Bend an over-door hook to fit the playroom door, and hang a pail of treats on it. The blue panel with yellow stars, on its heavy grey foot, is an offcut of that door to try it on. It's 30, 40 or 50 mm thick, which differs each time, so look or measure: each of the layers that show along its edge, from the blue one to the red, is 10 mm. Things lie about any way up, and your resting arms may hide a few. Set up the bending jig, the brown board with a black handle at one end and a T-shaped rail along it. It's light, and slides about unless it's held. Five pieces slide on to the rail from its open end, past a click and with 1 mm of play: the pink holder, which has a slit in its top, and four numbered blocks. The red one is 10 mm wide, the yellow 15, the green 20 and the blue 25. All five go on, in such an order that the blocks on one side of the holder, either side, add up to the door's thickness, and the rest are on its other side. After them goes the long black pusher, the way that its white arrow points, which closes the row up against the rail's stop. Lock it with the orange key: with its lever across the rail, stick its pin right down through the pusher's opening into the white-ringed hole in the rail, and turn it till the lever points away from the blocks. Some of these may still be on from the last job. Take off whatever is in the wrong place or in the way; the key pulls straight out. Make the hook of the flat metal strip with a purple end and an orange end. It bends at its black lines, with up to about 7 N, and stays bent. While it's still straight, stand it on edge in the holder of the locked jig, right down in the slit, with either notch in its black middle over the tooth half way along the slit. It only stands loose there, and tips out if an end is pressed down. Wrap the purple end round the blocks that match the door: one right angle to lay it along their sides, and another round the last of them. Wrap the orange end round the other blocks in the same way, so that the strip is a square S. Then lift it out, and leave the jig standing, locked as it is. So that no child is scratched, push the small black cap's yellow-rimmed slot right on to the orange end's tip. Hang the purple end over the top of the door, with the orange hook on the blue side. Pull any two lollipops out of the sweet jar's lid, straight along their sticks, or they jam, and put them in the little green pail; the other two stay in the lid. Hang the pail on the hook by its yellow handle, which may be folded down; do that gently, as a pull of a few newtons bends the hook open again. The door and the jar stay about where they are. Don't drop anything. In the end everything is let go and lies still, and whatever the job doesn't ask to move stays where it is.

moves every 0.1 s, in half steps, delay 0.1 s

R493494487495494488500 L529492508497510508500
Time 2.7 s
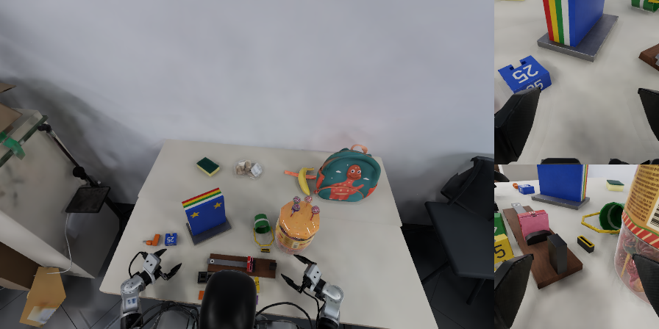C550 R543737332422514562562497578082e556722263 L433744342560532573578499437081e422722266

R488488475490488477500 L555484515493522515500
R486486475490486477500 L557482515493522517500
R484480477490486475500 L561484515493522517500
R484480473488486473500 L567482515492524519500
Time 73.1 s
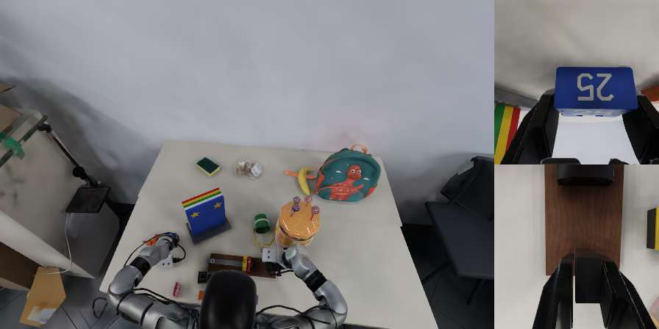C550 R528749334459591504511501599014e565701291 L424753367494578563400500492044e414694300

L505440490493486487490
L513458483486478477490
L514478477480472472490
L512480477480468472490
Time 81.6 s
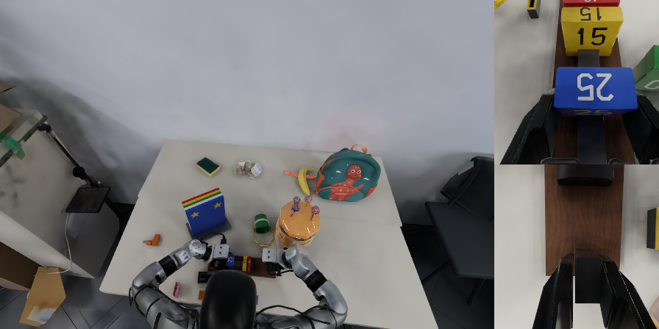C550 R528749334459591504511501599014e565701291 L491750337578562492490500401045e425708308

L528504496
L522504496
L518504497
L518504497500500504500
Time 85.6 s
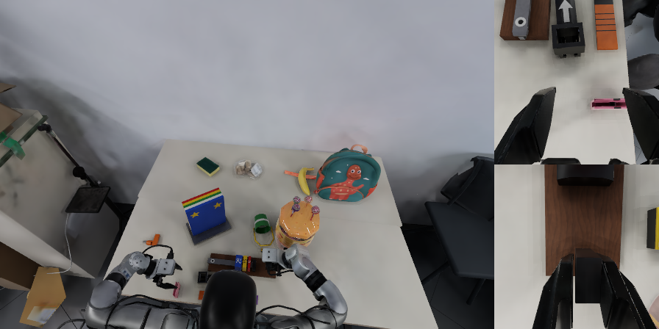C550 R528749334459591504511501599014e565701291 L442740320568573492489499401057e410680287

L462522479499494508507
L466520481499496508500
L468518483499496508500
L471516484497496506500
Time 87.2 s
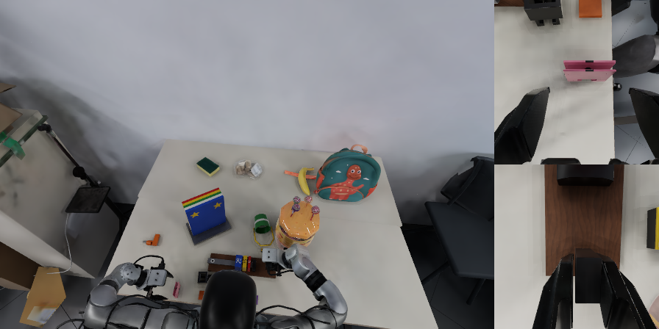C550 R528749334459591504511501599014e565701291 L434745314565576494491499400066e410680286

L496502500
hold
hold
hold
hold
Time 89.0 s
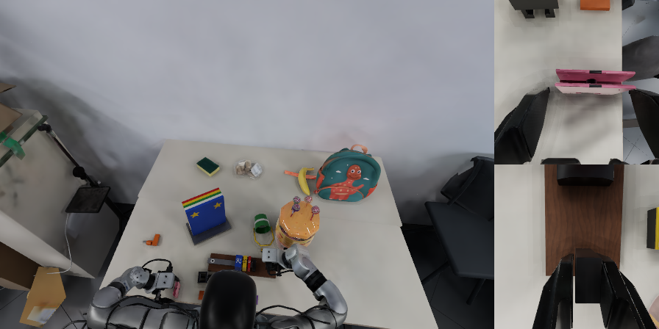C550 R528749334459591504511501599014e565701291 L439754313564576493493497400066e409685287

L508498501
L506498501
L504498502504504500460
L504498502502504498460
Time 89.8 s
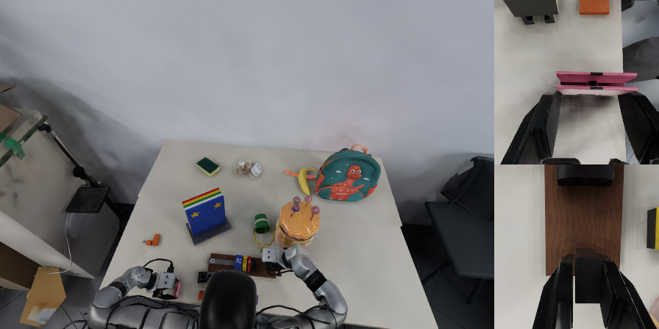C550 R528749334459591504511501599014e565701291 L440754313565576493492498400044e409686287

hold
hold
hold
hold
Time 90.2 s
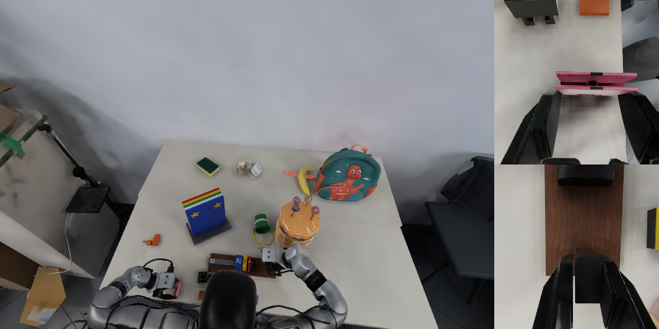C550 R528749334459591504511501599014e565701291 L440754313565576493491498400044e409685287

L502474502
L502448504
L520440528
L540452549
L545464559502498498490
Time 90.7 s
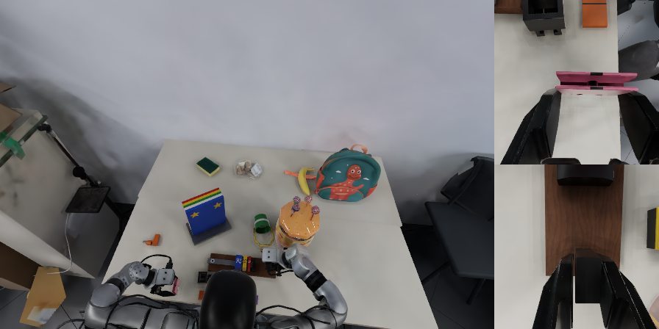C550 R528749334459591504511501599014e565701291 L441746316564576493491498400044e410681287

L545480560
L545492564
L545500564502500500490
L533514561
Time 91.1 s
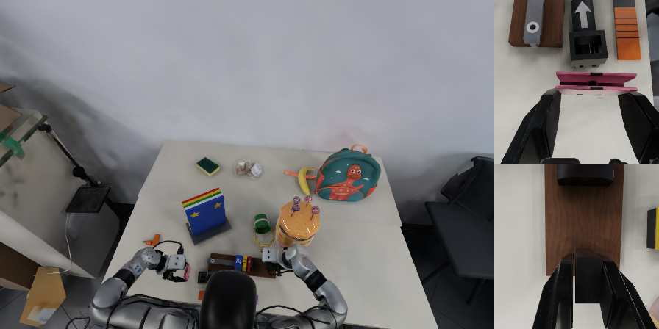C550 R528749334459591504511501599014e565701291 L451743328566574493490499400044e411688291

L527522556
L522526550
L515522541
L510516529
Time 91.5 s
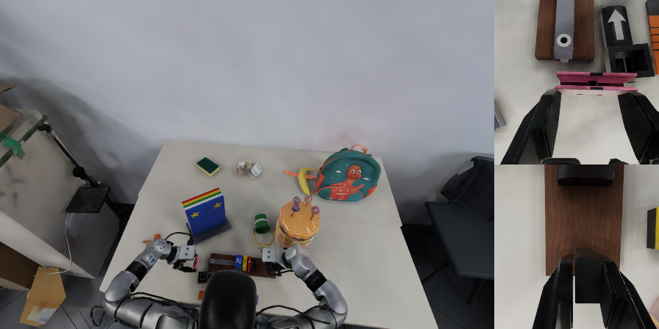C550 R528749334459591504511501599014e565701291 L456747335566575493491499400044e413696297

L514510521
L517506517
L519504514
L517502513
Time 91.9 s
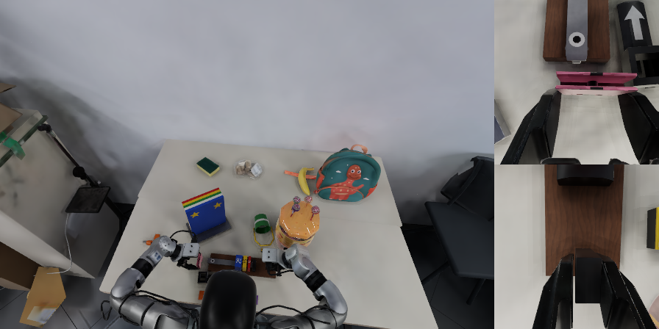C550 R528749334459591504511501599014e565701291 L458750338565576493491498400044e415699300

L517500513
L517500515
L519500514506502501490
L513498513506502501490
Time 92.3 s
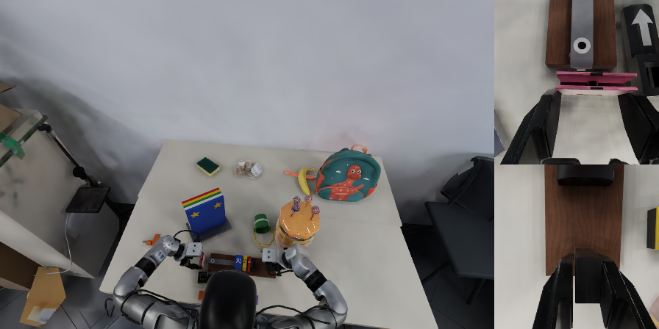C550 R528749334459591504511501599014e565701291 L461751339565576493491498400044e416700301

L509494509
L509492507
L509492507
L507492507
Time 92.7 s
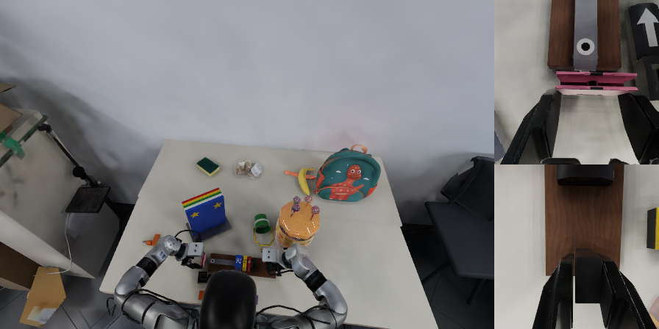C550 R528749334459591504511501599014e565701291 L461752339564577493491498400044e416701302

L507490507
L506492505
L504494504
L502498502
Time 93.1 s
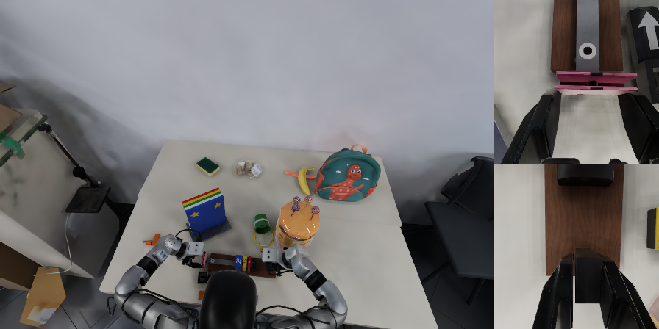C550 R528749334459591504511501599014e565701291 L462751340564577493490499400044e417701302

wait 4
L504500500
L506500500
L510500501
L510500501
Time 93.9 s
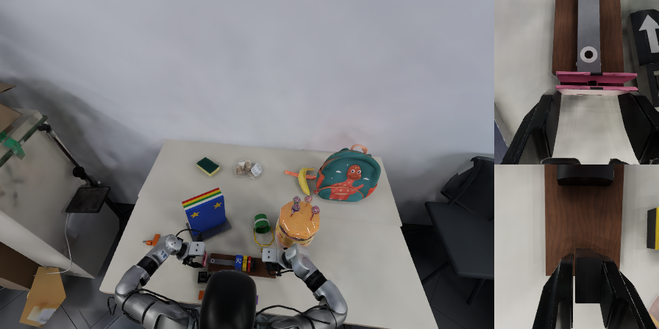C550 R528749334459591504511501599014e565701291 L463751340564577494491500400044e417701302

L510500501
L510500499500498500490
L508500499
L506500498
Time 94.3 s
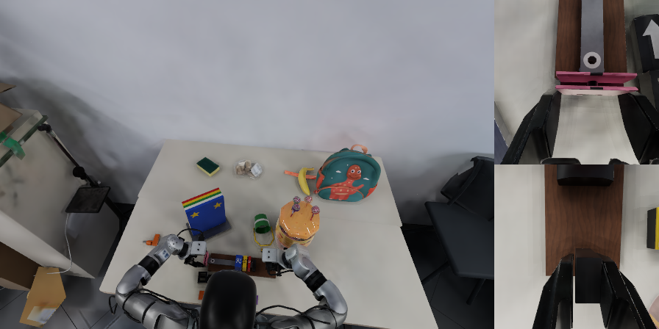C550 R528749334459591504511501599014e565701291 L464751341564577495492500400044e417701303

L506500498
L506498498
L506498498
L506498498
L506500498
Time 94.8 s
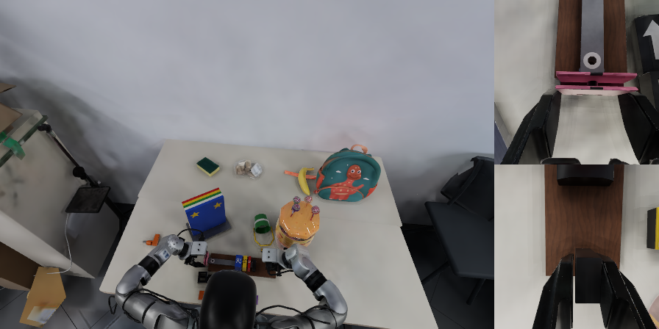C550 R528749334459591504511501599014e565701291 L464751341563577495492500400044e417701303

L506498498
L504498500
hold
hold
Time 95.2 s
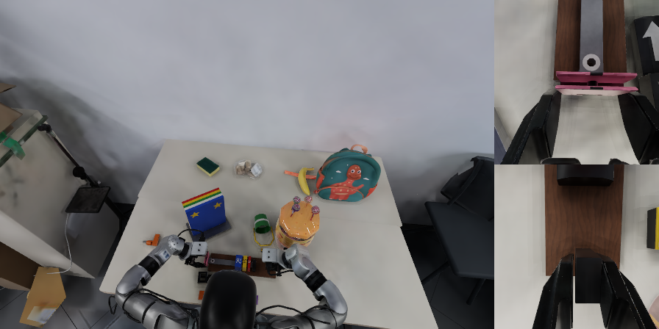C550 R528749334459591504511501599014e565701291 L464751340564577495492500400044e417701303

L506498500
L512496499
L520494496500502496506
L526492496500504494500
L540494495
L550494496
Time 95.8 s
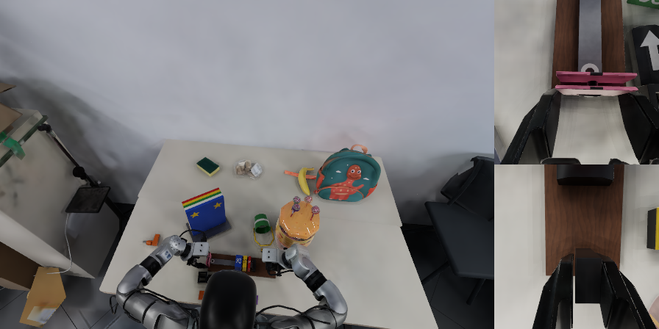C550 R528749334459591504511501599014e565701291 L467751340565576494492499400044e418702303

L568498494
L570502494500500502500
L564504493
L548506496500498506500
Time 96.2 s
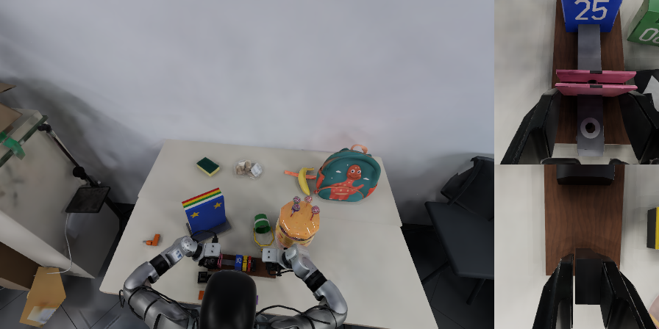C550 R529749334459591504511501599014e565701291 L480750338567574493490500400044e422704307

L536508497500498506500
L528508498500498506500
L520508498500498506500
L514506501500498506500
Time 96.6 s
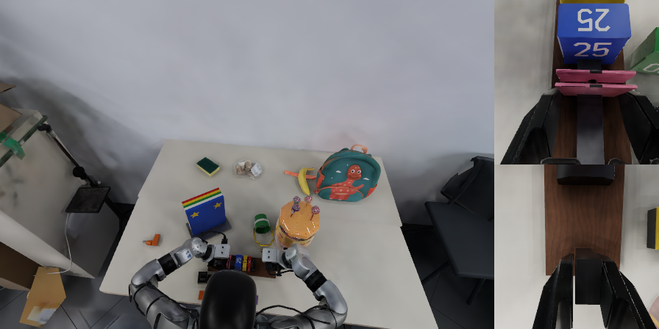C550 R528749334459591504511501599014e565701291 L487750338566575494490500400044e425706310

L512506501500498506500
L510506501
L510508501
L506506501
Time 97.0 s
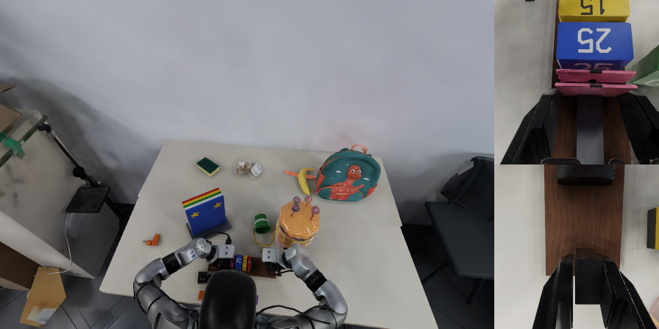C550 R528749334459591504511501599014e565701291 L490750337566575494491500400044e427706311

L500504502
L494502502
L494502502
L494502502
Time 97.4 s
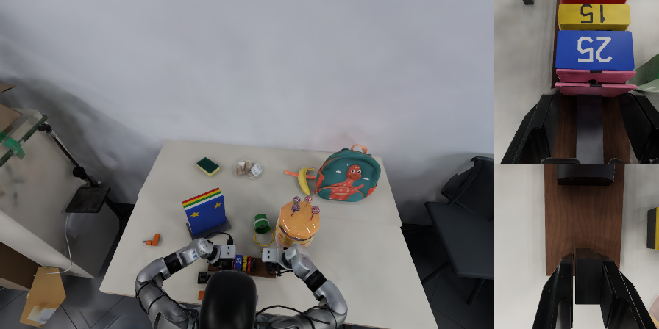C550 R528749334459591504511501599014e565701291 L491750337566575494491500400044e427707311

L494502502
L494502502
L494502504
L496502504
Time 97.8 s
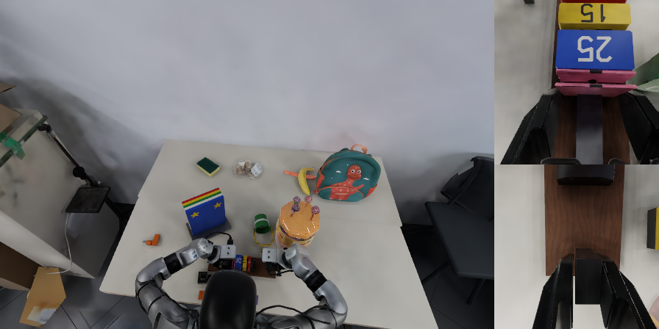C550 R528749334459591504511501599014e565701291 L491750337565576494491500400044e427707312

L496502502
L496502502
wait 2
L498500502500500502514
L500500502500500500511
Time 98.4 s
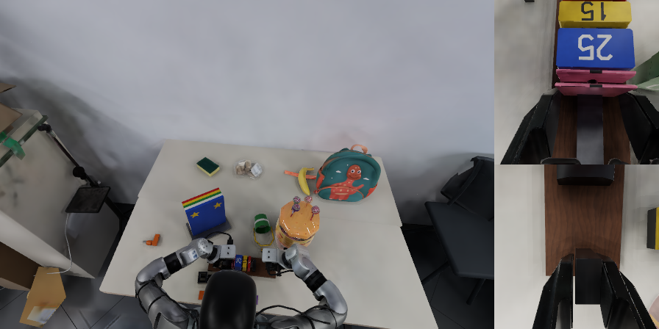C550 R528749334459591504511501599014e565701291 L490751338564576495491501400048e427706312

L500500500500500500506
hold
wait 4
L484476497
L468450499498500498500
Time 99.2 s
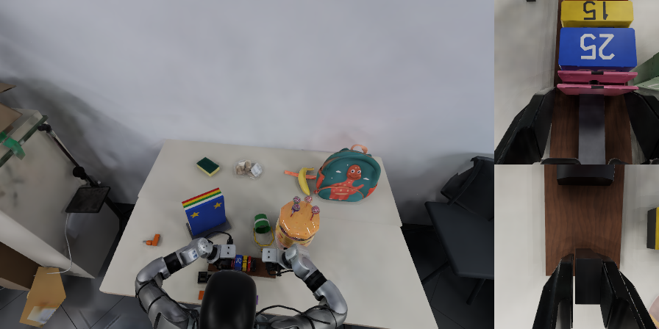C550 R528749334459591504511501599014e565701291 L490750338564577495491501400055e427706311

L473412486497504490500
L492386477497510482500
L501400458494518472500
L500424448491522467500
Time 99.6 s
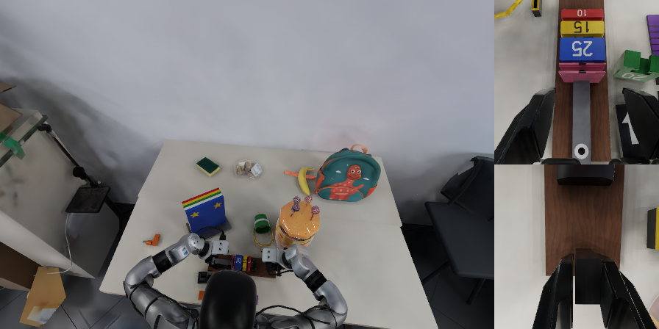C550 R528749334459591504511501599014e565701291 L485737336567573492489500401055e421700309

L499480442491524463500
L502514448493522464500
L501524466498514472500
L501526486503508484500
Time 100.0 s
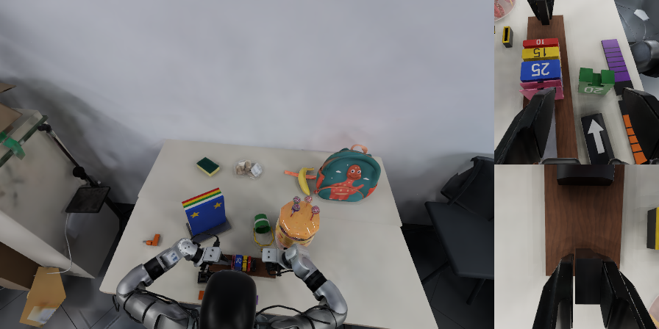C550 R528749334459591504511501599014e565701291 L484735326579558478476496403055e417701303

L499530492503506490500
L500534494500504494500
L497532492498504496500
L498526494498502496500
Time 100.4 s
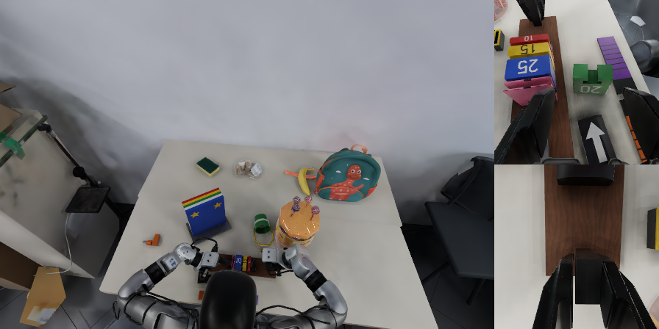C550 R528749334459591504511501599014e565701291 L485740324581553476473499404055e418705301

L498522494
L500520494498502496500
L500518494e505520492
L499520492
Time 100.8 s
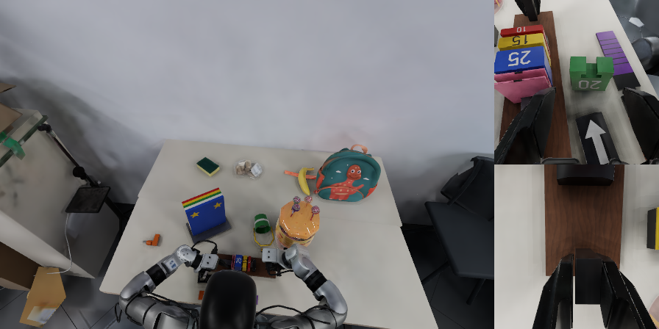C550 R528749334459591504511501599014e565701291 L484743323582551475471499404055e418708300

L498516496500500498500
L498508500
hold
hold
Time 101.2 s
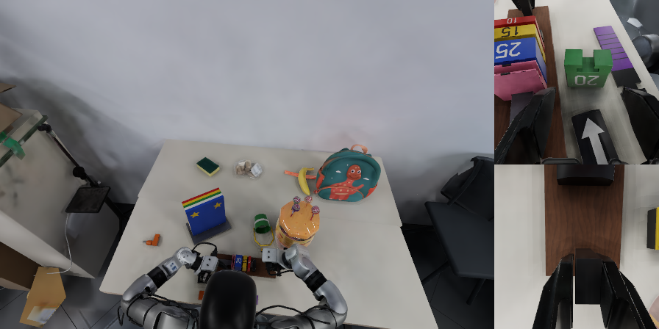C550 R528749334459591504511501599014e565701291 L484746322582551474471499404055e419710299

hold
L516508495
L527514492
L531520489498502500500
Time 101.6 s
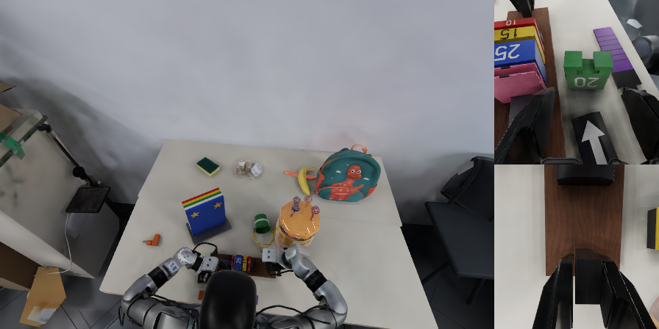C550 R528749334459591504511501599014e565701291 L486746322583550474471499404055e420711299

L521512490
L517510493
L514512495
L518510495
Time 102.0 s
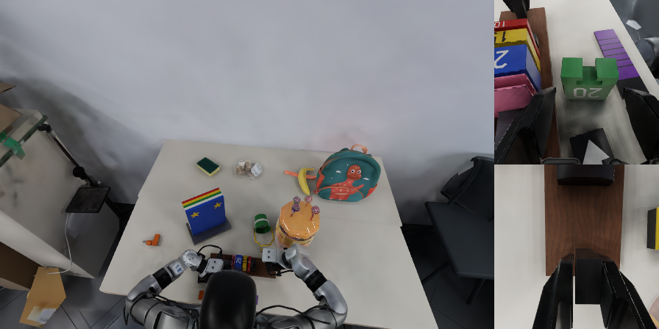C550 R528749334459591504511501599014e565701291 L490749321583549473470498405055e422713300

L516508495502500500500
L516508495
L515508493
L515508491
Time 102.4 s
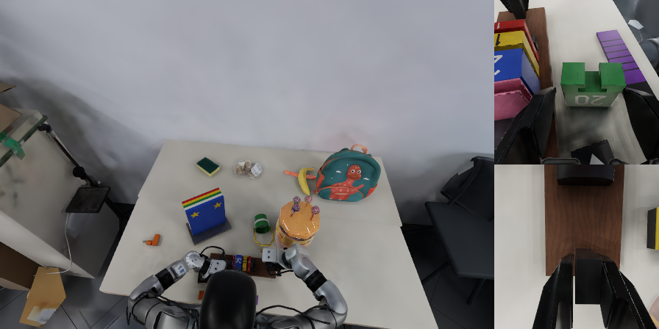C550 R528749334459591504511501599014e565701291 L492750320583549474471499404055e423715300

L512506495
L508502497
L506500498
L504500500
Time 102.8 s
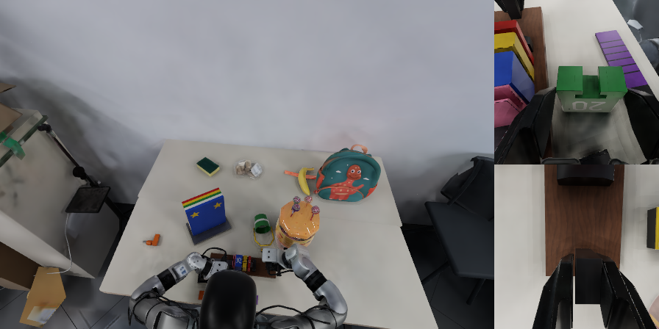C550 R528749334459591504511501599014e565701291 L493751320583550474470499405055e423715300

L504500500500502498460
L504500498500502498460
L502500498500502500460
L500500498500500500460
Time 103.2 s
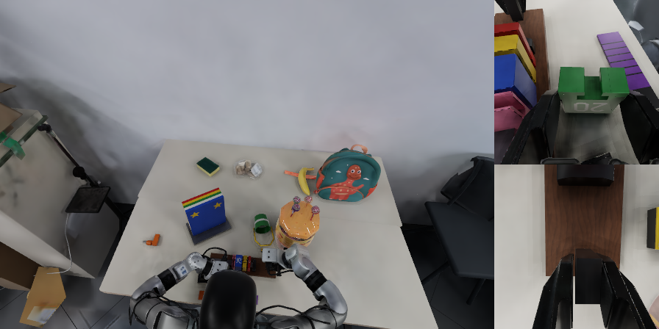C550 R528749334459591504511501599014e565701291 L493751320583549474470500405044e424716300

L500500498500500500460
hold
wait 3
L496470498498500502490
L492442499499498506490
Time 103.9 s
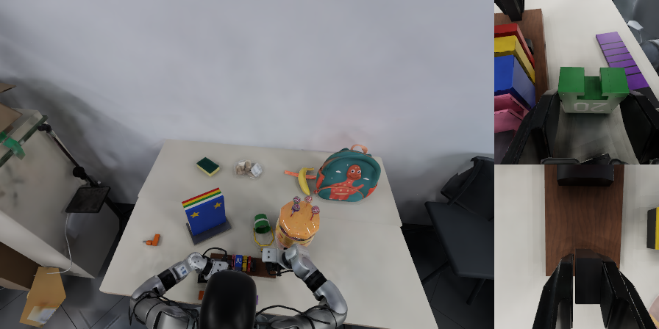C550 R528749334459591504511501599014e565701291 L493751319583549473470499405044e423715300

L472440496497492518490
L455456492498488528490
L441476489497486538490
L441480489497484540490
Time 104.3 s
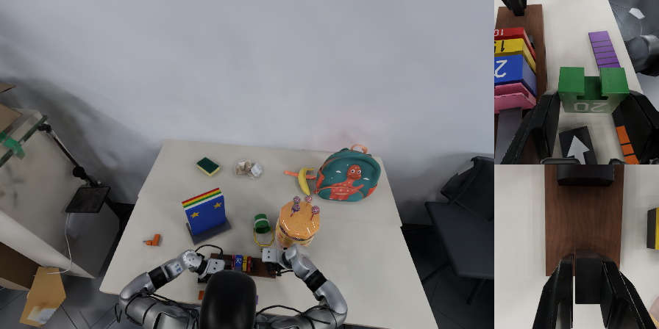C550 R528749334459591504511501599014e565701291 L486743318576561477475495403044e418706300

L439482491495484541490
L437484489495484541490
L435484491495482541490
L435486489497482542490
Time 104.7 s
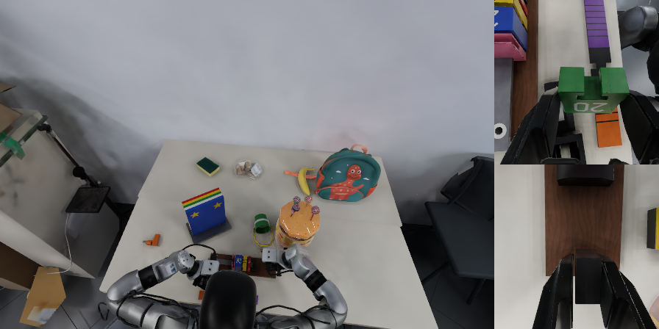C550 R528749334459591504511501599014e565701291 L475740316560578482486488402044e413695298

L433486491497482542490
L433488491497482542490
L430494500496482545490
L430498506496482545490
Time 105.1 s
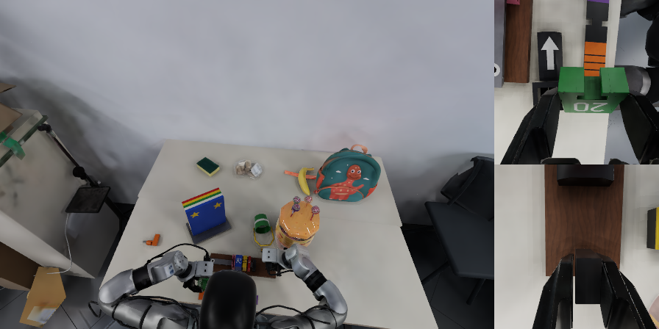C550 R528749334459591504511501599014e565701291 L462737314537592486499486401044e413687297

L429508516494480545490
L426514524496478547490
L427520534496478547490
L425524544498476546490
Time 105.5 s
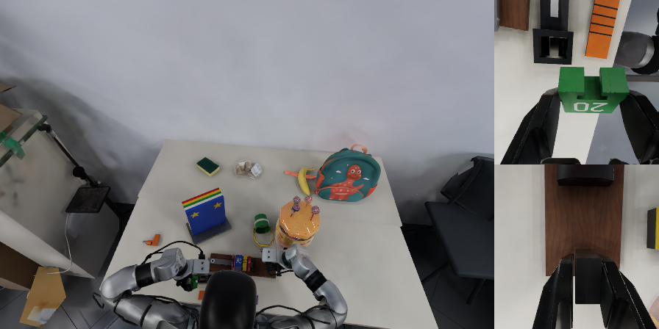C550 R528749334459591504511501599014e565701291 L453738316517598486509485402044e414685301

L426528546496478547490
L424530546498478548490
L422528547498478548490
L422528547498478548490
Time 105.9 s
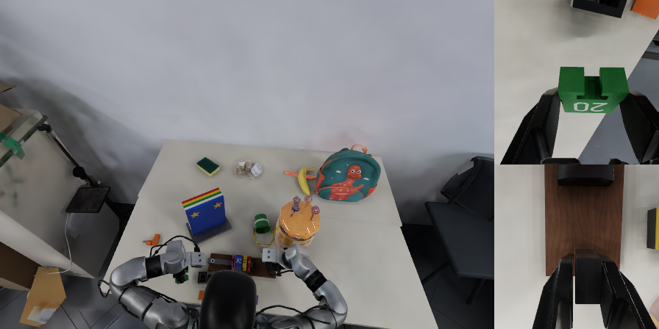C550 R528749334459591504511501599014e565701291 L442742324492599485522487403044e418685307

L422526549498478548490
L426522546500480546490
L445514535501484534490
L452512532502486528490
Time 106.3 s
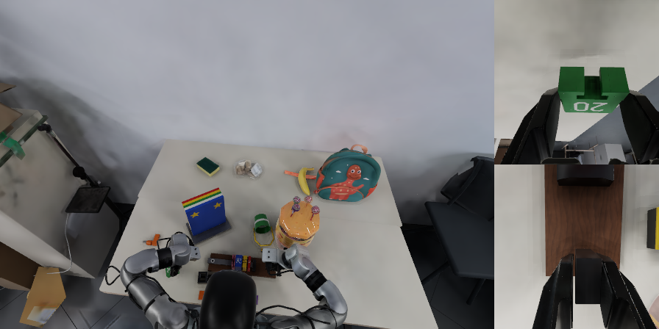C550 R528749334459591504511501599014e565701291 L431746330469593481534492406044e424686313

L460510529504488524490
L462510531504490524490e526500522
L466506529506492522490e524498518
L475504518503492514490
